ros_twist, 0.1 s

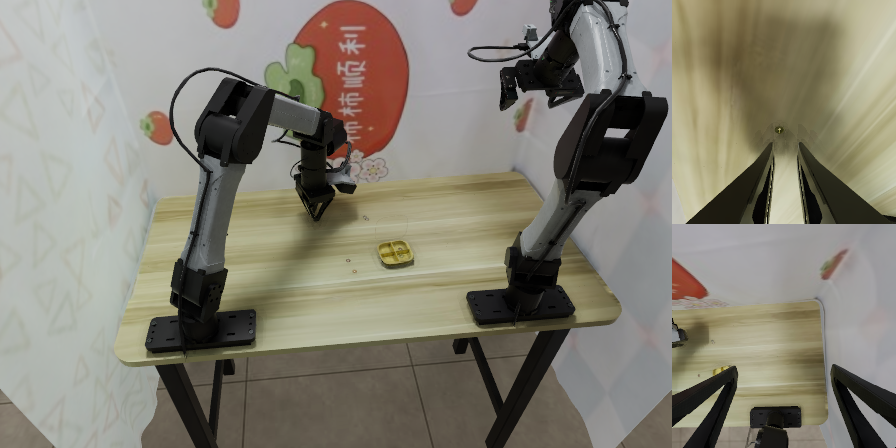R 268 -357 312, 46 0 -89, -1 -100 -1, 98. L 312 79 26, -1 3 -100, -94 -34 0, 26. Camera -529 105 724, 75 -7 -66, -10 -100 0

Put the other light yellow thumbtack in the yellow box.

right_twist: {linear: {x: 0.000, y: 0.000, z: 0.000}, angular: {x: 0.00, y: 0.00, z: 0.00}}
right_gripper: {position: 0.098}
left_twist: {linear: {x: 0.004, y: -0.003, z: -0.004}, angular: {x: -0.01, y: -0.04, z: 0.00}}
left_gripper: {position: 0.027}
